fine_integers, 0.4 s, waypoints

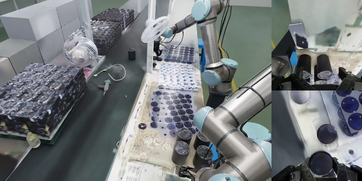R 550 -589 48, 0 0 -100, -94 34 0, 56. L 236 507 161, 7 -59 -81, 100 6 4, 88. Camera 369 888 812, 19 -77 -61, -97 -24 0
55005,-58905,4805,-17998,25724,27,5608,23621,50655,16125,17960,18815,-5492,8760

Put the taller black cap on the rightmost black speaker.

46602,-47698,11600,-18222,25556,-17,4557,23622,50650,16123,17958,18815,-5499,8760
